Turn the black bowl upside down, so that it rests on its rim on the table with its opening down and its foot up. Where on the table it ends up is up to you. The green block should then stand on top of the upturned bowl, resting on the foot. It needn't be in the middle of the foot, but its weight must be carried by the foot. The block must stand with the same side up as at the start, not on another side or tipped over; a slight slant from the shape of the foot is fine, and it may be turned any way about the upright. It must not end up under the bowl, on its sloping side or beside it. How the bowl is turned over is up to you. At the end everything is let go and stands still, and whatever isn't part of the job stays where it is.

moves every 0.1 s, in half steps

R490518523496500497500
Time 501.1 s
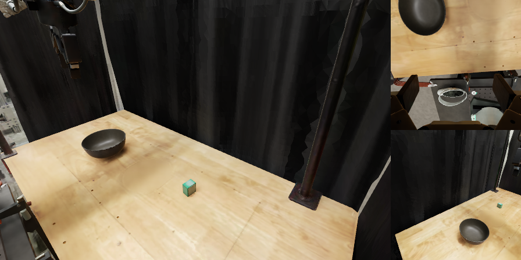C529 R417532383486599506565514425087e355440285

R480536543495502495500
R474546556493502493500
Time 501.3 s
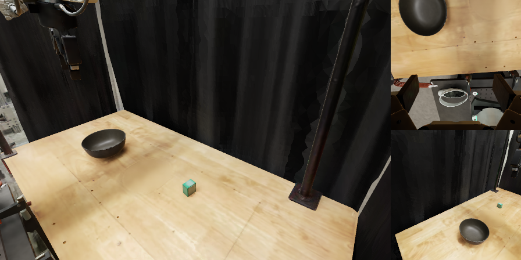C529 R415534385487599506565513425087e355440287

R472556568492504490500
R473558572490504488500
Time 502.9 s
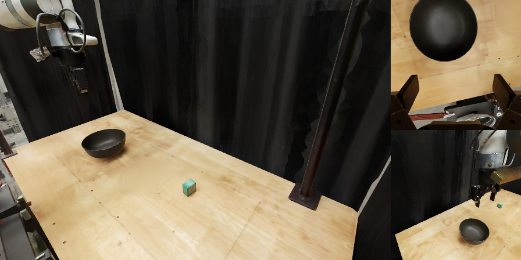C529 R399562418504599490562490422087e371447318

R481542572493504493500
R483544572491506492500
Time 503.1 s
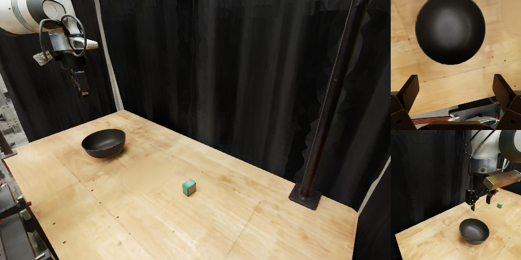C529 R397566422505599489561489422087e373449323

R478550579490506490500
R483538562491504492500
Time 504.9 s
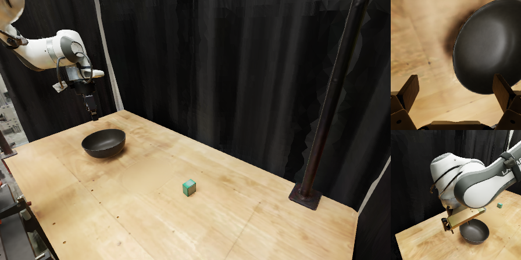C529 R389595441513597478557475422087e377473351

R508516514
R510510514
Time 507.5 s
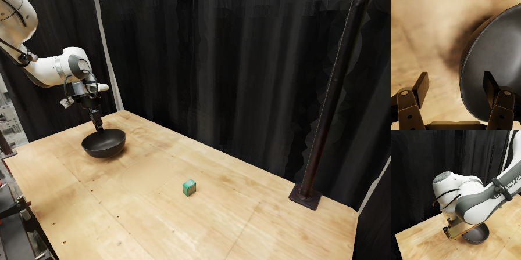C529 R391609441515596478556474421068e378480355

R500520488
R500520488
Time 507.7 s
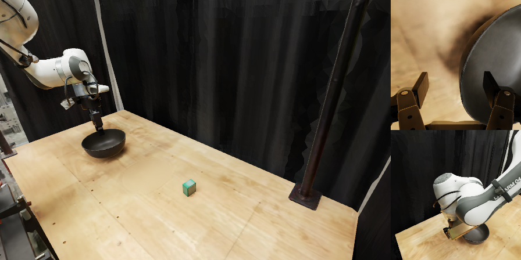C529 R391610441515596478556474421068e378480356

R500514490
R499508492
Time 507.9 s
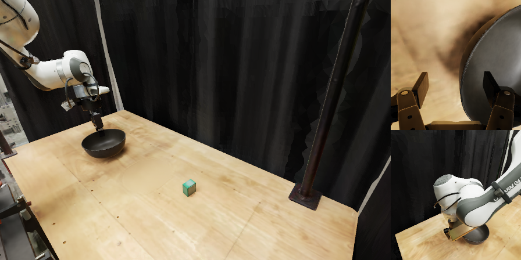C529 R391612441515596478556474421068e378481356

R497504491
R497502493
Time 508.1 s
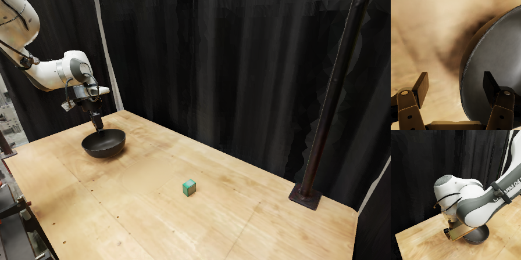C529 R391612441515596478556474421068e378481356

R497500493
R497500491
R499500492
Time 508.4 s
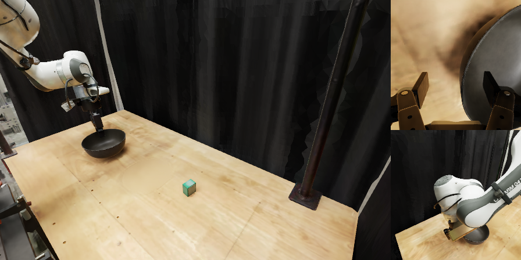C529 R391613440515597479556474421068e378481356

R499500492
R501496494
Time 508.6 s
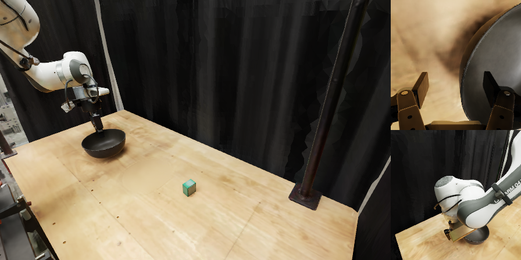C529 R391613440515597479556474421068e378481356

R501494496
R500492498
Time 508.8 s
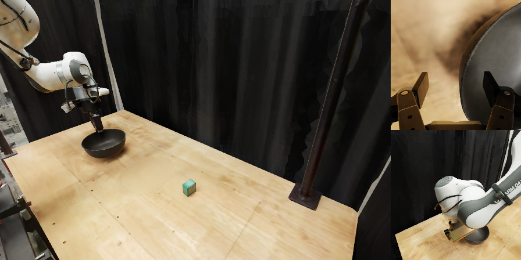C529 R391613440515597479556474421068e378481356

R500492498
R500494498
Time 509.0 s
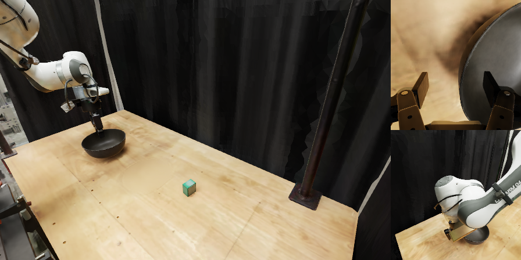C529 R391613440515597479556474421068e378480356

R498496498
hold
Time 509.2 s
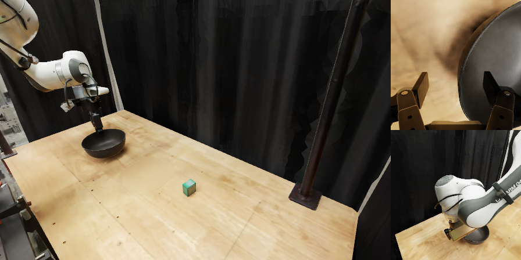C529 R391612440515597479556474421068e378480355

hold
hold
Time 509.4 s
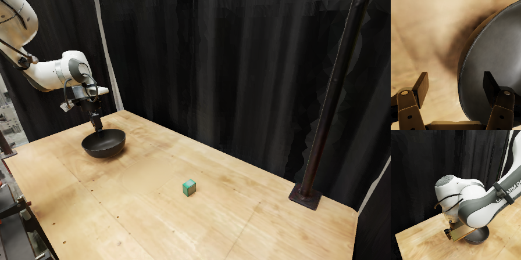C529 R391612440515597479556474421068e378480355

hold
hold
R500500500500500502460
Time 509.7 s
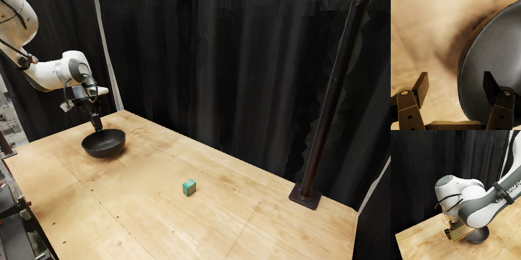C529 R391612440515597479556474421067e378480355

R500500500500500502460
R500500500500500502460
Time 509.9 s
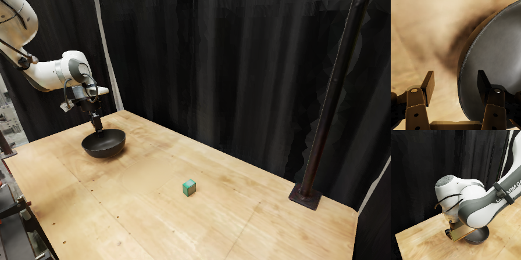C529 R391612440515596479556474421050e378480355

R500500500500500502460
R500500500500500502460
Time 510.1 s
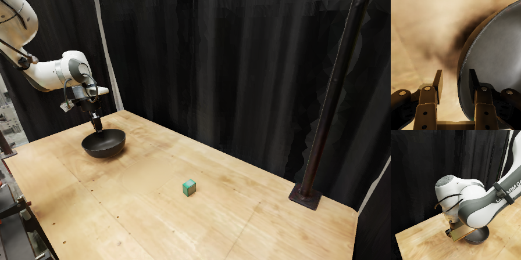C529 R391612440515596479556474421034e378480355

R500500500500500502466
R500500500500500502476
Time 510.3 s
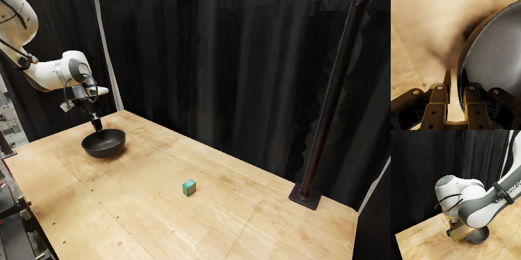C529 R391612439515596479556474421010e378480355

R500500500500500502486
R500500502500500502495
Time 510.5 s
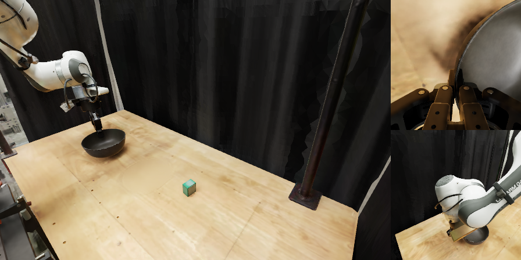C529 R391612439515596479556474421005e378480355

R500500502500500502495
R500500502500500502495
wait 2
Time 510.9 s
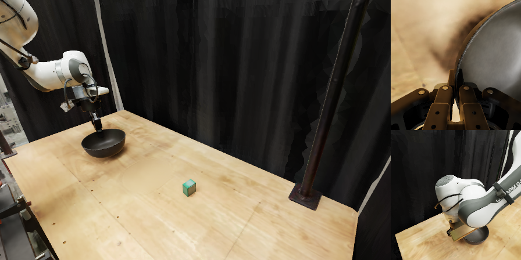C529 R391612439515597479555474421005e378480355

hold
hold
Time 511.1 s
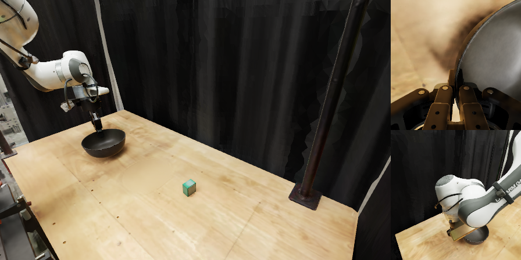C529 R391612439515597479555474421005e378480355

R500470500507500505495
R502440498516500511495
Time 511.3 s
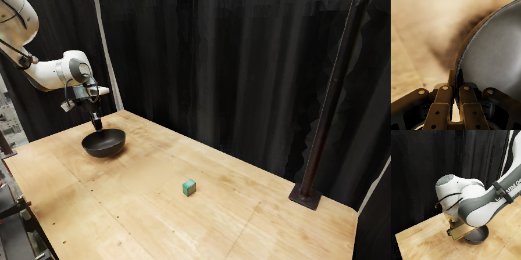C529 R391611440513597480556476421005e378479355

R507422495529500519495
R511410484536500525495
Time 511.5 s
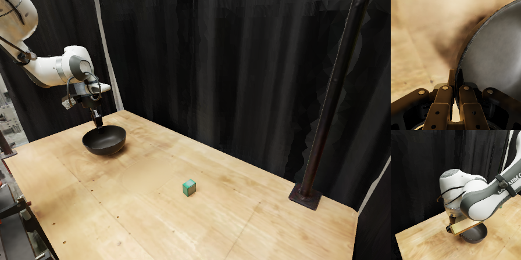C529 R392607442508599488557485419005e381475351

R513412470540498527495
R515418460542498528495
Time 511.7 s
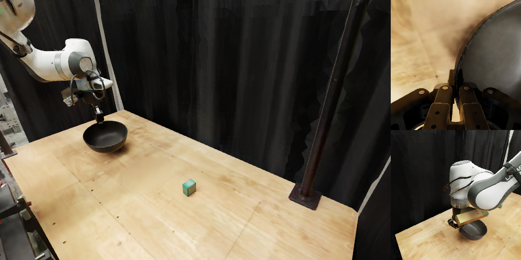C529 R394601442499600498557499418005e384470345

R515424452544500528495
R515428450544500526495
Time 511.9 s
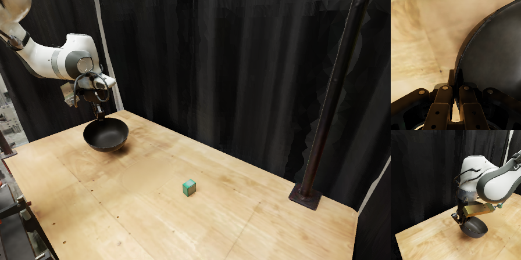C529 R395596441490599510556514419005e388465339

R518432446544500526495
R519434447545500524495
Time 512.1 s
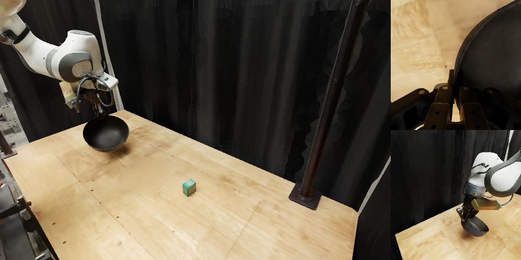C529 R397592438482596522554528421005e391461332

R524438445543500524495
R530442446543500524495
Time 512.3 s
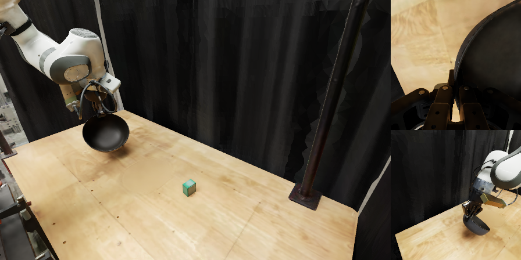C529 R399587435474591532551541425005e396459324

R534448447543500524495
R535452449545500524495
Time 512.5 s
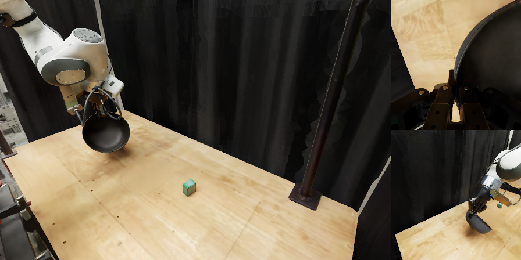C529 R402583430468585542548552430005e401458315

R537460454546500526495
R535464461548502529495
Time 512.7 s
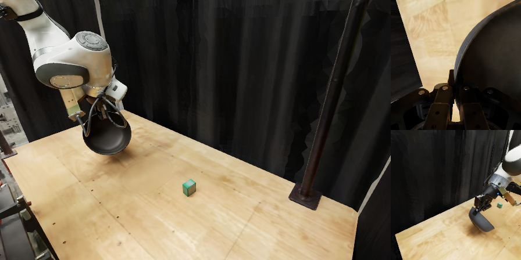C529 R405581425463579549545561435005e407459306

R536468468549502531495
R535466474553502534495
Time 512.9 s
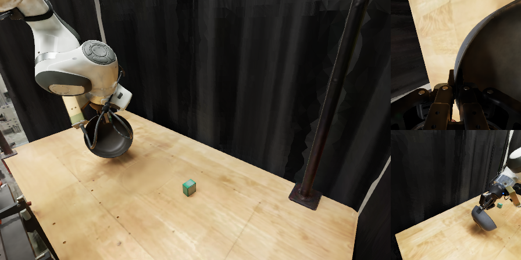C529 R409580421458571557541570442005e415463296

R532466477555502536495
R530464479554502538495
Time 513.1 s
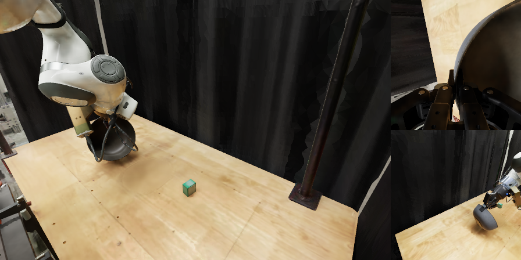C529 R413579417454561565535579450005e422471286

R526464480556502540495
R526462478556500540495
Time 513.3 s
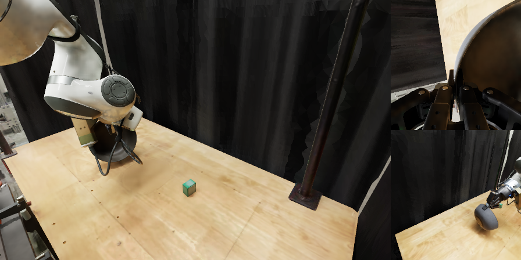C529 R415578414451552570530585457005e427477278

R526466478556500538495
R530472477554500538495
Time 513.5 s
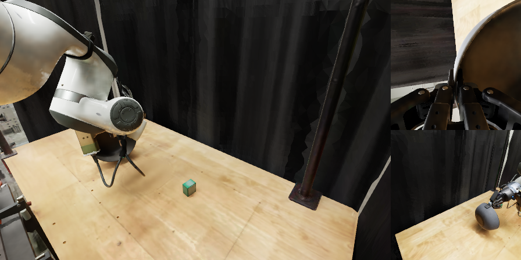C529 R418576410446535577520594471005e430489267

R532482479554500538495
R532490479554498538495
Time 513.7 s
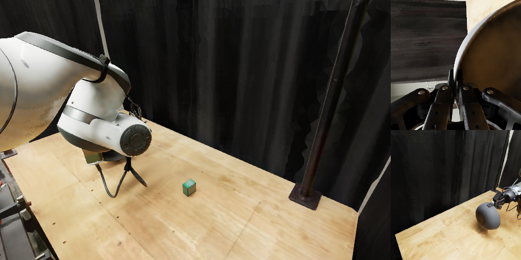C529 R420576407444521580512598482005e432498260

R528502480554498538495
R525510482553498536495
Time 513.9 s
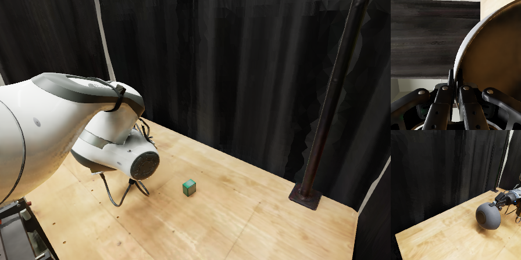C529 R423576405443507582504600494005e432508255

R519522485540498527495
R514526490527498519495
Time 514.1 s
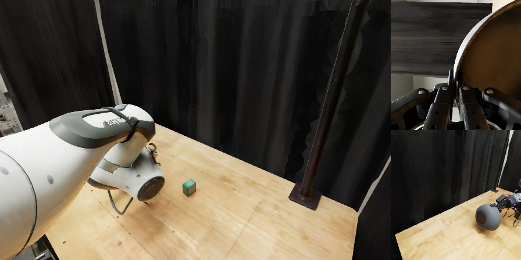C529 R425579403444496583497600503005e433517253

R507526493516496511495e507550509
R501512496509494506495e507516516
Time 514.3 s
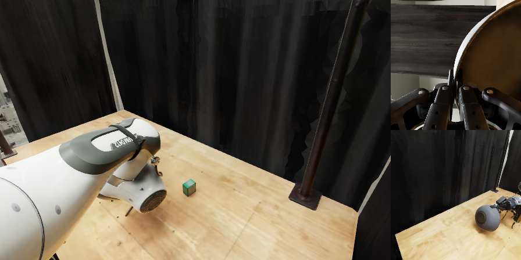C529 R427581402445491583495600508005e432521252

R497510495504492503495
R496516497500492502495
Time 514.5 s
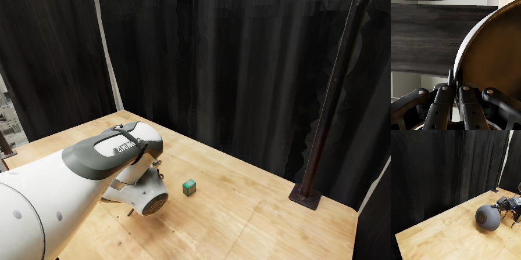C529 R427581401445489583495599509005e432522252

R494520497500492502495
R492524497500494502495
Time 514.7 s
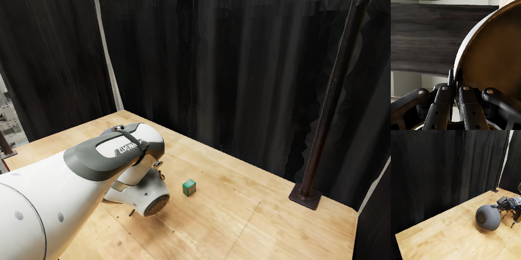C529 R428581401445489583494599510005e433522252

R495530495498494502495e512488526
R495534495498494502495e513486529
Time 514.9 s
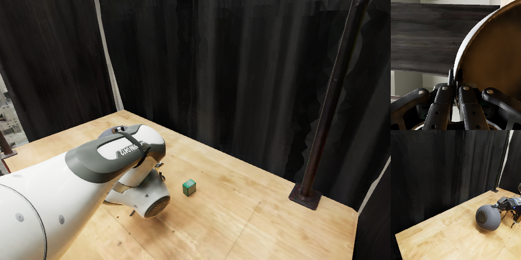C529 R428581400445487582494599511005e433522252

R495536495496494499495
R492536499494494499495
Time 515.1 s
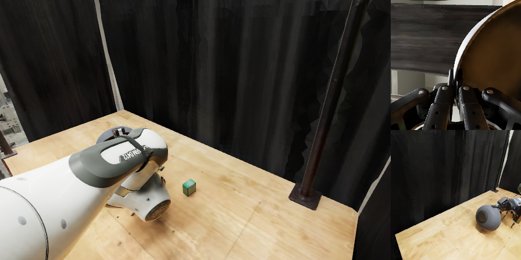C529 R428582400445485582493599512005e433522253

R492534501492494497495
R489534502490494496495
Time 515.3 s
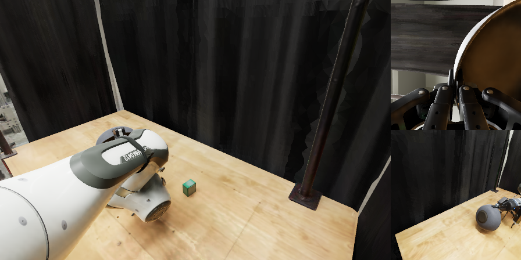C529 R429582400445485582492599513005e433522253

R489534502490494496495
R489534502490494496495
R489534502490494496495
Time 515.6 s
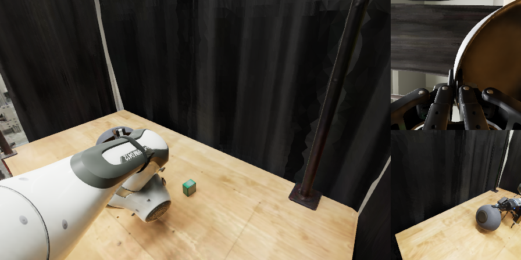C529 R429582400445485582492599513005e433522253

R489534502490494496495
R487534502491494494495
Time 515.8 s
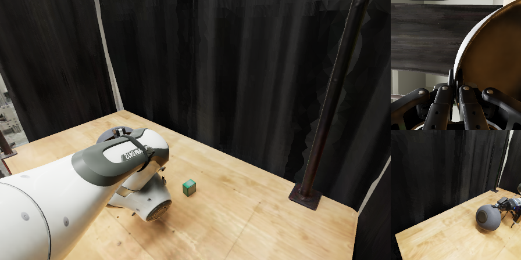C529 R429582400445485582492599512005e433522253

R488534500490494496495
R490534500492494497495
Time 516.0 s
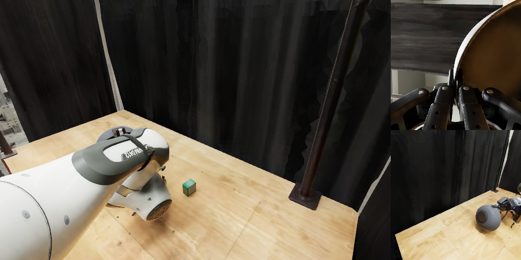C529 R429582400445486582492599512005e433522254

R490534500492494497495
R490534500492496497495
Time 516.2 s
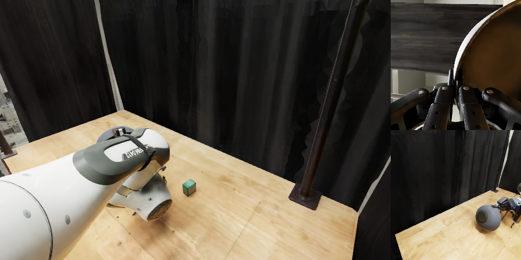C529 R429582400444485582492599512005e433522254

R490534500490496496495
R488534500490496496495
